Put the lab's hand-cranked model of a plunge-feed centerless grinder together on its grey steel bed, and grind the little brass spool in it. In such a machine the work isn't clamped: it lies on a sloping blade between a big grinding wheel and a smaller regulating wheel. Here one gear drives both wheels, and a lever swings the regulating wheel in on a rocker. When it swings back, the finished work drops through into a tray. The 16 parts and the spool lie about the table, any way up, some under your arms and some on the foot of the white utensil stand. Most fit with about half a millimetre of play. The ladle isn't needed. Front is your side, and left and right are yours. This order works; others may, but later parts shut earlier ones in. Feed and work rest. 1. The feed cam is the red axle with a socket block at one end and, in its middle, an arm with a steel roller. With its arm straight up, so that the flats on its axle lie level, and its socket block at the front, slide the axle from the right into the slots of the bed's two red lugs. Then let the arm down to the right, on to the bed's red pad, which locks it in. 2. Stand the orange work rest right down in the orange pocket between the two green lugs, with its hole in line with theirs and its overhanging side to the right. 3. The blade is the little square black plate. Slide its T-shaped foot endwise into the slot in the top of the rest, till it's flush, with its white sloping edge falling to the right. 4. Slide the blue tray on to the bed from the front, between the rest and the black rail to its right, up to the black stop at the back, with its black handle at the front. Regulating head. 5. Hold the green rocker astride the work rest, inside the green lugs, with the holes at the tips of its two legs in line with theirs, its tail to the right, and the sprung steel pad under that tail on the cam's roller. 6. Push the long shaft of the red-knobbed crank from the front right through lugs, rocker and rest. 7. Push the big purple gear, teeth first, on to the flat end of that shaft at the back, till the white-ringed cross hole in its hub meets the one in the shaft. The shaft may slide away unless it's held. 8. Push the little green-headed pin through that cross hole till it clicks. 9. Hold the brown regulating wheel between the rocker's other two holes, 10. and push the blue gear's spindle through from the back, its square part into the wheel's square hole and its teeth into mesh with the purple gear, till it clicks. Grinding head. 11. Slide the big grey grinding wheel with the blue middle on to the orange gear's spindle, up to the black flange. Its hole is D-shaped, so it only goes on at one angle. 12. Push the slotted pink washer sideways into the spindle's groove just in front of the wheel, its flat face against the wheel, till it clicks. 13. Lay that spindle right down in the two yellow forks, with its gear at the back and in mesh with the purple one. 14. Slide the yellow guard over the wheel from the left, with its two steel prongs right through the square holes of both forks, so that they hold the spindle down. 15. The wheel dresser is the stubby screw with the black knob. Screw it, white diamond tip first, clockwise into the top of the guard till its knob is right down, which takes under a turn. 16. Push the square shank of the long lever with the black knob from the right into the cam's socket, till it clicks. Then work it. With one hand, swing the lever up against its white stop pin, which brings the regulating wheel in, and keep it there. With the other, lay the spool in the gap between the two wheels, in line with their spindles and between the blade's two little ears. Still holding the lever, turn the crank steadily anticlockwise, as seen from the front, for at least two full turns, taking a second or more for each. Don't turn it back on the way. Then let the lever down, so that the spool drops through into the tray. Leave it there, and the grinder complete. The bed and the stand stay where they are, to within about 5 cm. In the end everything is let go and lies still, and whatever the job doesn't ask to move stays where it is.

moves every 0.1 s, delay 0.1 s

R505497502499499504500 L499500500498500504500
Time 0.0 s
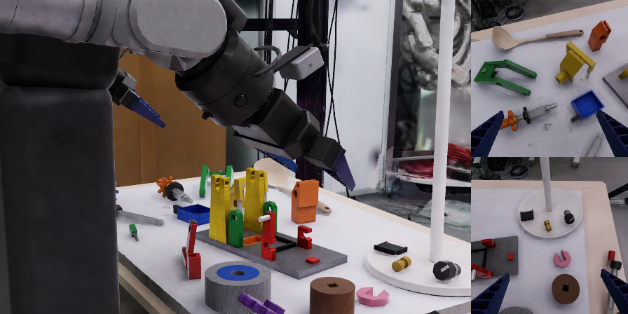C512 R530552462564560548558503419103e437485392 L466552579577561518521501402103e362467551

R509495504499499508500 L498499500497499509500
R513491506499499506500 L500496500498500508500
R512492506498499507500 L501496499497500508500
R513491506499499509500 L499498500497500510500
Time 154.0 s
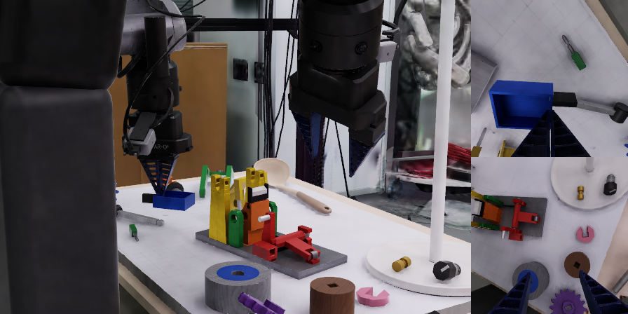C512 R533548462509584553576529442055e511454372 L467581542502600505402500521003e441478587

L499500484500493499497
L499500488500495499497
L499499488499496500497
L501499486499494500497
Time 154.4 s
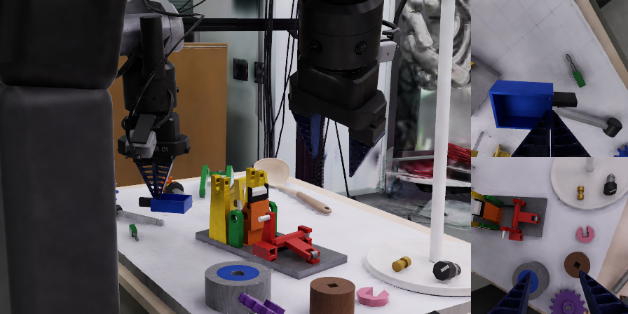C512 R533548462509584553576529442055e511454372 L467581538501600505401501512003e442482584

L501500482499494500497
L500500483500494500497
L501500484500493500497
L502500489500495500497
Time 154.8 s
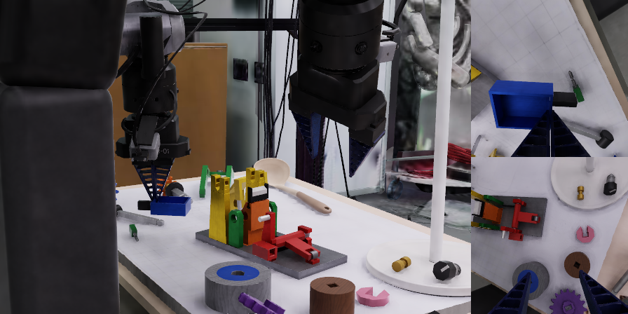C512 R533548462509584553576529442055e511454372 L467580532501600505400501503003e444486581

L502500489500495500497
L502500487500494500497
L502500483499494500497
L502500484499493500497
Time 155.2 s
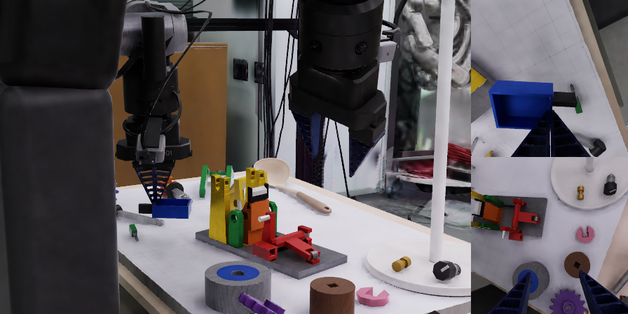C512 R533548462509584553576529442055e511454372 L467580527500600505400500495003e446489578

L502500484500493500497
L502500489500495500497
L503500488499496500497
L503500487500494500497
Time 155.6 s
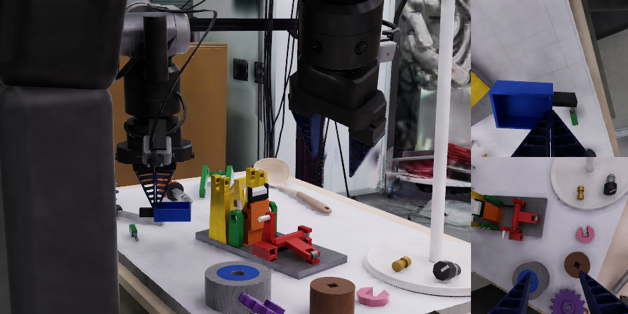C512 R533548462509584553576529442055e511454372 L468580521499600505401500485003e447493573

L503500484500493500497
L503501485500493500497
L504501485500493500497
L503500489500495500497
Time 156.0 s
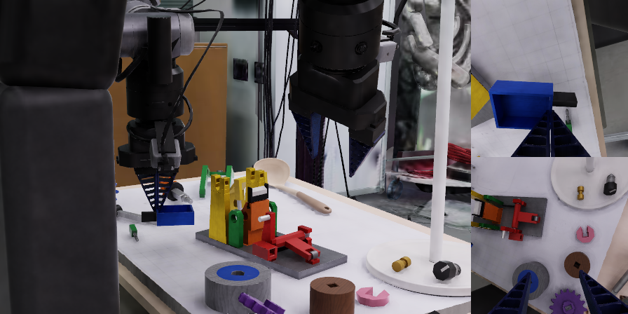C512 R533548462509584553576529442055e511454372 L469580516499600505403500476003e449496569

L504500489500495500497
L505500487500494500497
L506500484499494500497
L505500486500493500497
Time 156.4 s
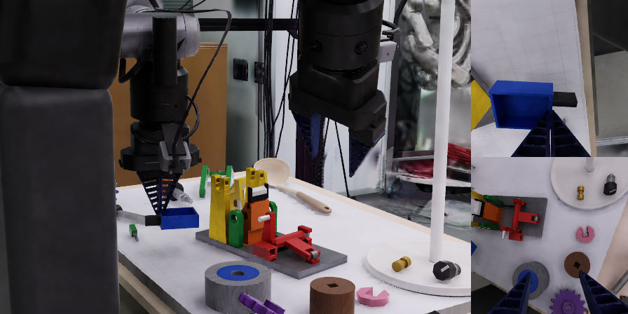C512 R533548462509584553576529442055e511454372 L471580511498600505405500468003e451499564

L505500486500493500497e512501488
L504500489500495500497e513498492
L508500491500496499497
L508501489500494500497
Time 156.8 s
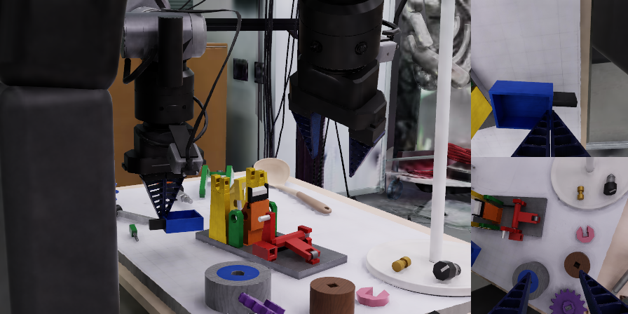C512 R533548462509584553576529442055e511454372 L473580507498600505409500459003e454500560

L510500487500493500497
L510500487500493500497e513498488
L509500488500493500497e514497489
L509500492501496499497
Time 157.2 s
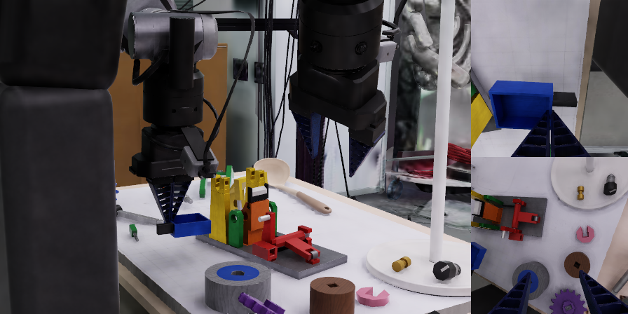C512 R533548462509584553576529442055e511454372 L477580501497600505414500449003e458500555

L509501493500496500497
L513501494500494500497
L516500494500493499497e513494493
L516500493500493499497e515492493
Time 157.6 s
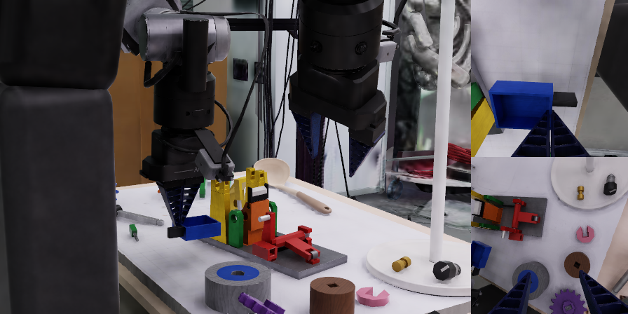C512 R533548462509584553576529442055e511454372 L480581499496600505418500443003e461500552

L516500495501494499497
L511500496500496500497
L511501497500495500497
L513503497500494500497
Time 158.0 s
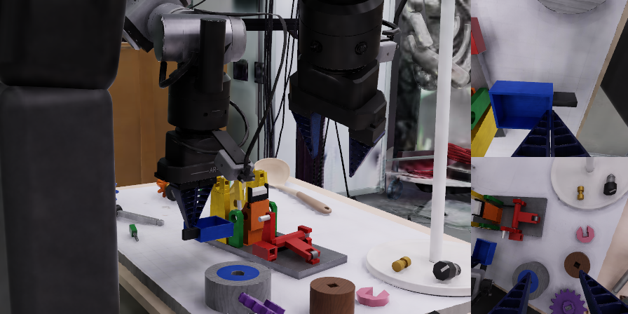C512 R533548462509584553576529442055e511454372 L485581498496600506424500436003e465498549

L514504496500494499497e510494493
L513503497500494499497e511493494
L512503498501496500497
L510503497500496500497
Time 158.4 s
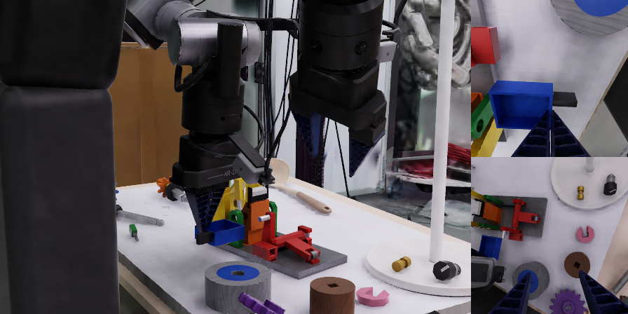C512 R533548462509584553576529442055e511454372 L490583497495600506429500429003e467497547

L510502497500496499497
L506504499
L504505498
L503506499
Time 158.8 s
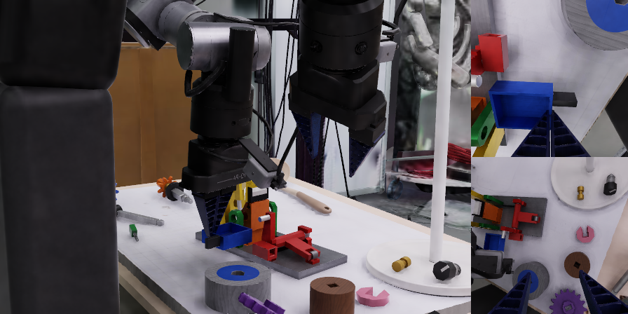C512 R533548462509584553576529442055e511454372 L492584497495600506432501427003e468497545

L501506499
L501506500
L501505499e503497499
L501505499e504497499
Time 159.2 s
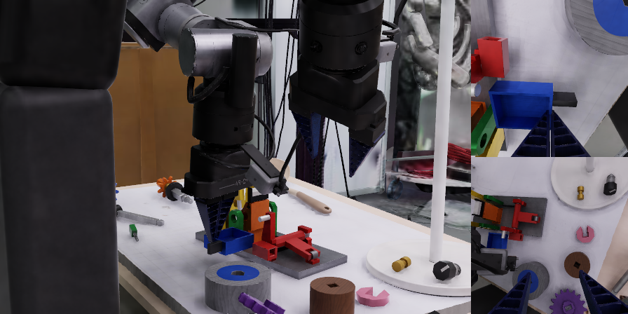C512 R533548462509584553576529442055e511454372 L493586497495600505432501426003e468497545

L502504500
L501504500
L501505499
L501505499
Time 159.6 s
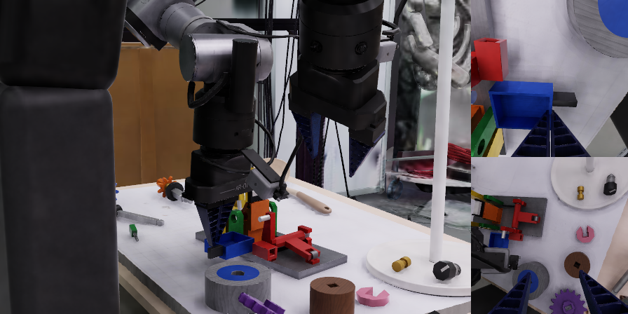C512 R533548462509584553576529442055e511454372 L493588497495600506432501427003e469497544

L501505499
L501505499
L501505499
L500504499
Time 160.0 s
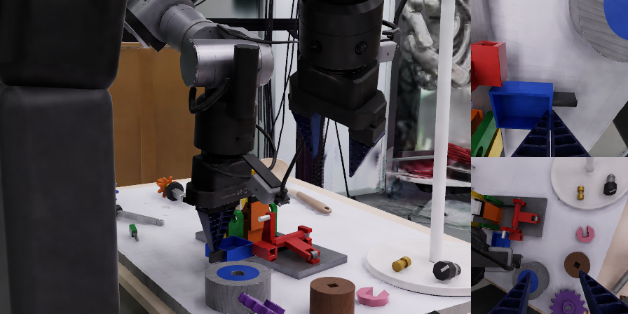C512 R533548462509584553576529442055e511454372 L493590497495600506432501427003e468497544

L500502499
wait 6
L501499500
L502499500
L503497500500500501497
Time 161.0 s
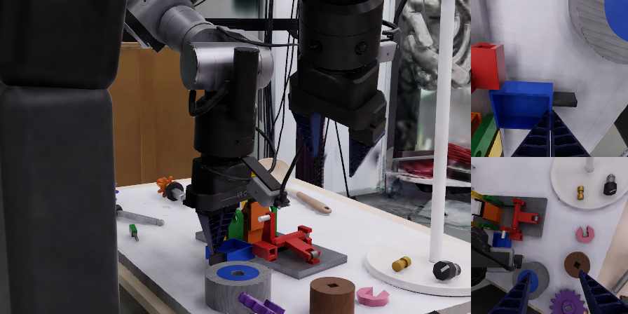C512 R533548462509584553576529442055e511454372 L493590497495600506432501427003e469497543

L504496501
L506496502500501501497
L504497502
L504498502
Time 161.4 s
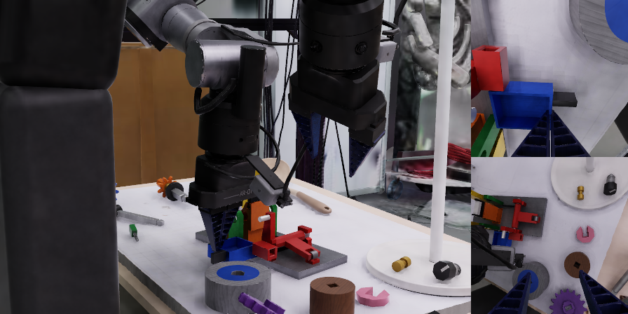C512 R533548462509584553576529442055e511454372 L494589497494600505431500428003e469496543

L503499502
L505499503
L505499503
L504499502
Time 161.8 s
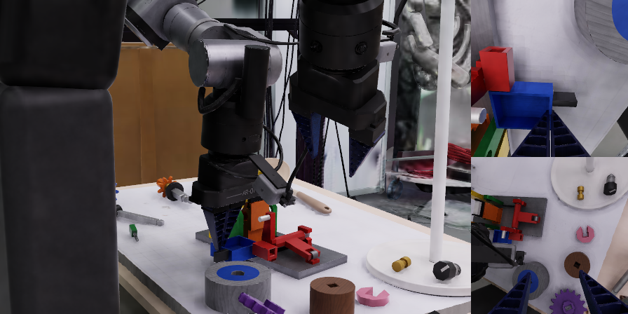C512 R533548462509584553576529442055e511454372 L496589498494600506431500428003e470496543

L502499501
L502499501
L502499501
L502499501
L502499501
L502499501
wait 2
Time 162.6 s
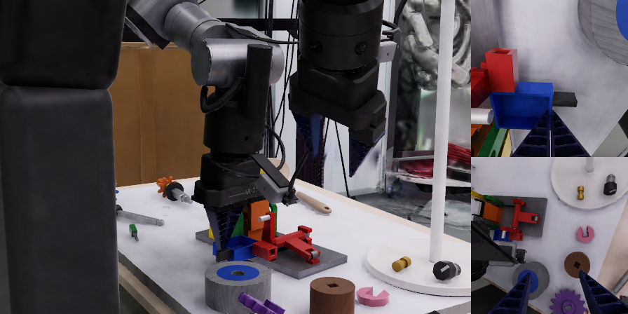C512 R533548462509584553576529442055e511454372 L496589498494600505431500428003e470496543

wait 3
L500500501
L501501503500501499497
L502501503
L501501503
L501501502
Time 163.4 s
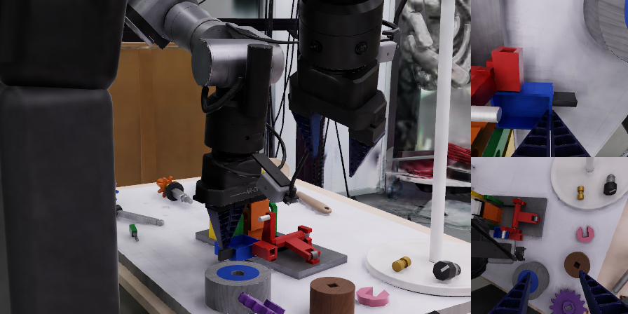C512 R533548462509584553576529442055e511454372 L497589499495600505431500428003e470496544

L502501503
L502501502
L503500503
L504500503
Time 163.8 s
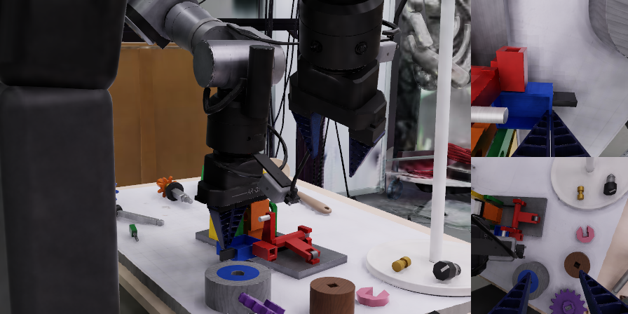C512 R533548462509584553576529442055e511454372 L498590500495600505430500428003e470495544

L505500504
L505500505
L507500506
L508500507
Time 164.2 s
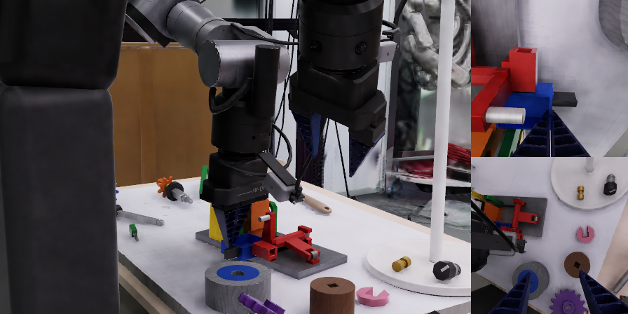C512 R533548462509584553576529442055e511454372 L499590502495600505430500428003e470495545

L508500507e505494503
L508500507e505494503
L507500507
L505501506
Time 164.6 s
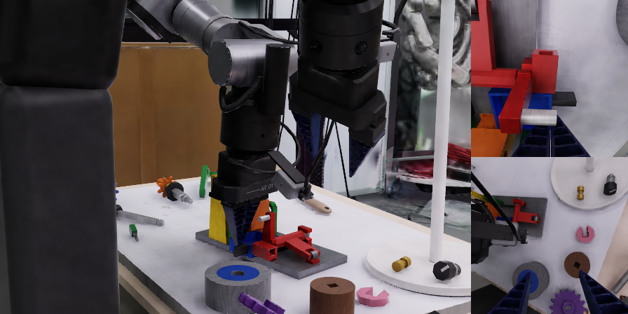C512 R533548462509584553576529442055e511454372 L503590505495600505430500428003e472493545

L505500504
L505500504
L505500504
L503500503
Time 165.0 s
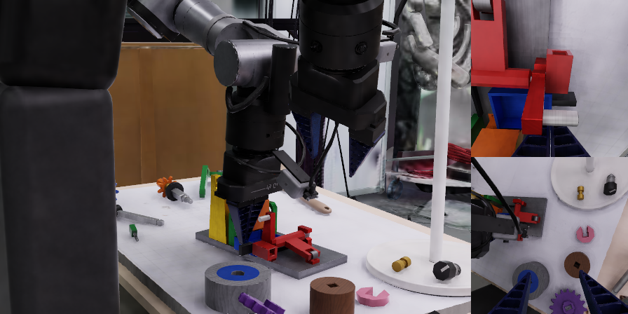C512 R533548462509584553576529442055e511454372 L505590506495600505430500428003e472493546

L503500503
L503500503
L504500503
L504500503
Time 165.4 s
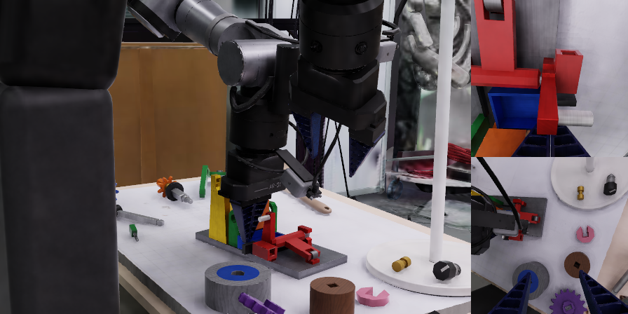C512 R533548462509584553576529442055e511454372 L506590508495600505430500428003e473492546

L503500502
L503500502
L503500502
L504500503
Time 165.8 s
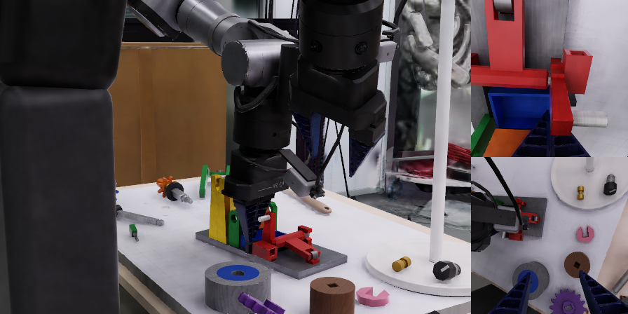C512 R533548462509584553576529442055e511454372 L507590509495600506430500428003e473491546

L503500502e504495502
L503500502e504495502
L504500504
L503500503
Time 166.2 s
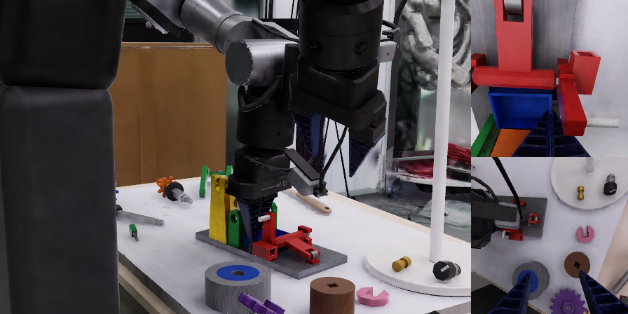C512 R533548462509584553576529442055e511454372 L509590510495600505430500428003e474490546

hold
hold
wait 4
L501500501500501500540
L501500501500501500540
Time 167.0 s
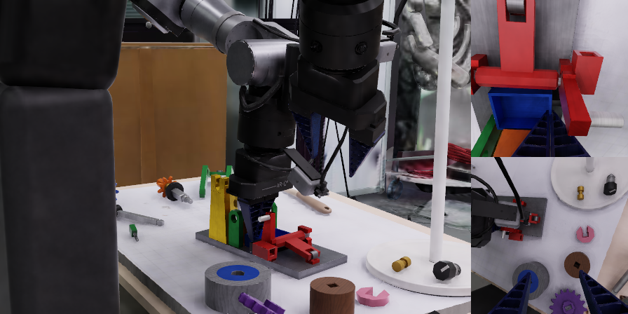C512 R533548462509584553576529442055e511454372 L509590511495600506430500429012e474490546

L499500499500500500540
L498500498500500500540
L498501497499500500537
L497501497499501500523
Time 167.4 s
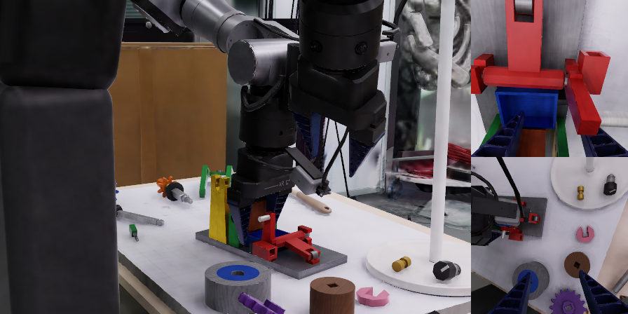C512 R533548462509584553576529442055e511454372 L510589511495600506430501429066e474490546

L497501498500501501508
L496501497
L496500497
L496500496
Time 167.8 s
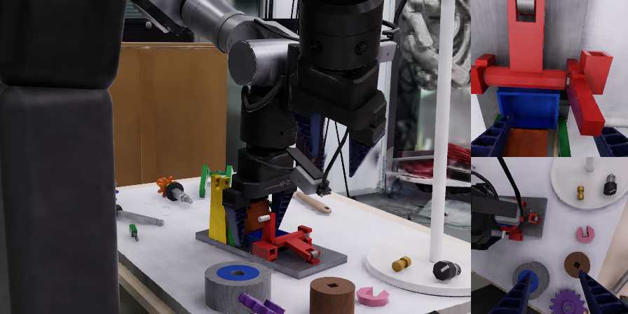C512 R533548462509584553576529442055e511454372 L510590511495600506430501429081e474490546

L497494496
L497489496
L499486496499502500500
L498485496
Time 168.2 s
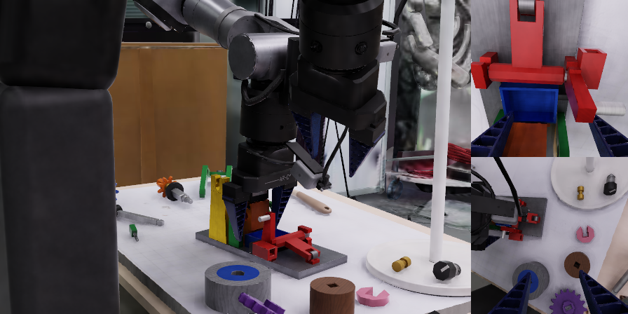C512 R533548462509584553576529442055e511454372 L510586511496600506429501430081e475489547

L498485496
L498486497500502501500
L499486497500503501500
L500486497500503500500
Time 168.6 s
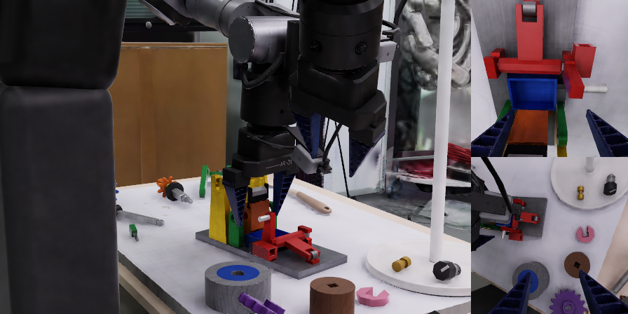C512 R533548462509584553576529442055e511454372 L510581511496600506428501431081e476486549

L500486498500503500500
L500486498500503501500
L500486498500503501500
L500486498500503500500
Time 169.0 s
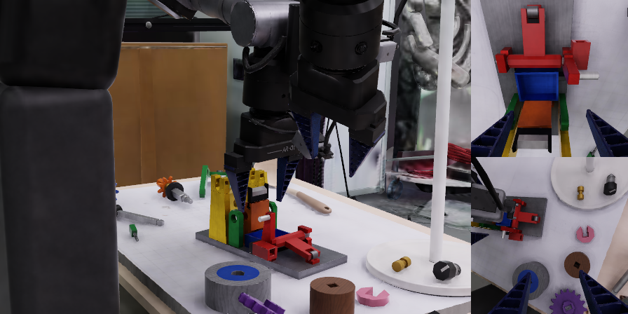C512 R533548462509584553576529442055e511454372 L512574511496600507425502434081e478483551

L500486498500504500500
L500486498500504501500
L500486500500503501500
L499487503501503501500
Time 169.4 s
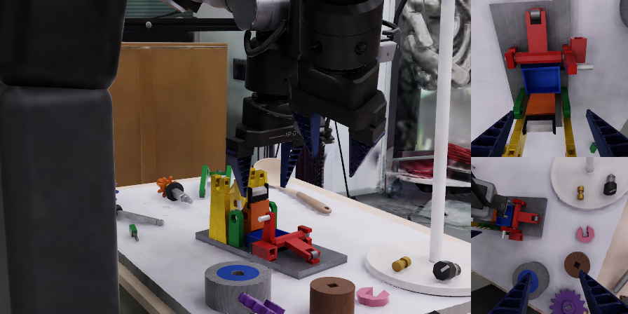C512 R533548462509584553576529442055e511454372 L513569511496600508422502437081e479481552

L499487504501503501500
L499487503500503500500
L499487503500504500500
L498487503500504501500e504487506
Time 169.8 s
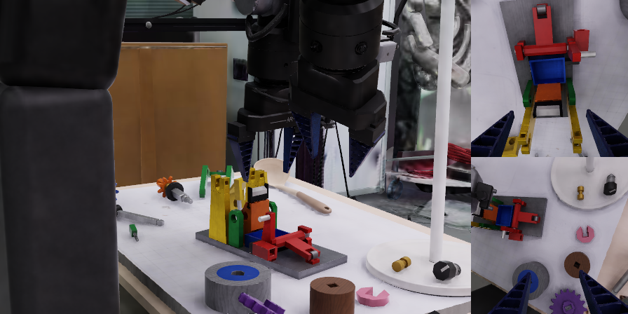C512 R533548462509584553576529442055e511454372 L513563514497600509420503440081e480477554

L499487503500503501500e505486505
L500490504
L497494506501503501500
L495495510501504501500
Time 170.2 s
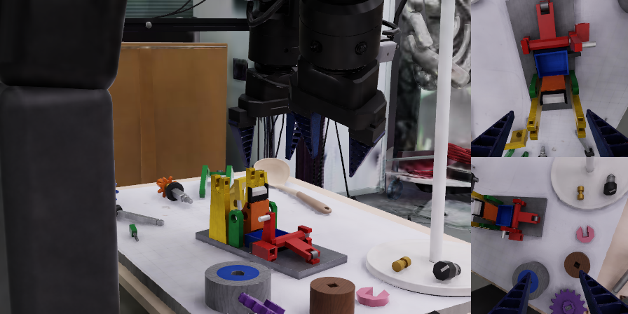C512 R533548462509584553576529442055e511454372 L514559516497599510418503443081e481473557

L495495512500504501500
L495495512500503501500
L496495511500503501500
L495495511500504501500
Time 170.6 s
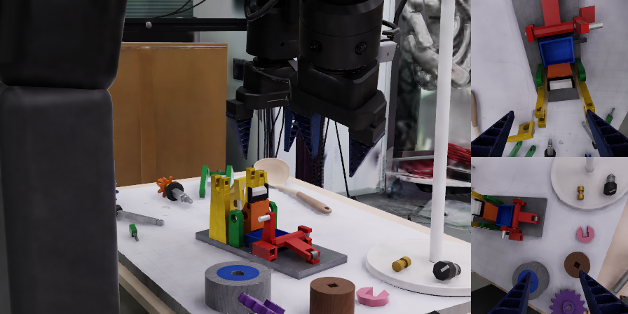C512 R533548462509584553576529442055e511454372 L513556522497599511415503447081e479471561

L495495512501503501500
L495495510501503501500
L495497510500503501500
L495499512500503501500e496492511
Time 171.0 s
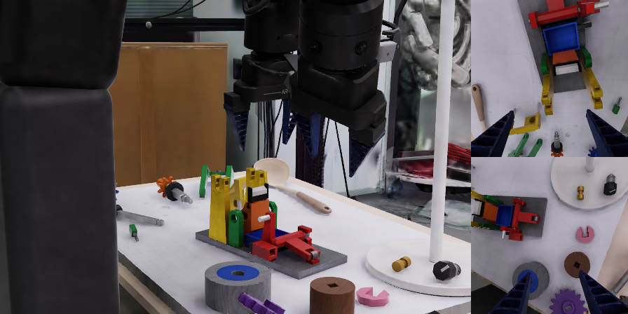C512 R533548462509584553576529442055e511454372 L513554526497599512413504450081e478469565

L494500512500503501500e496492510
L494500513501504501500
L493500512500503501500
L494500512500503501500
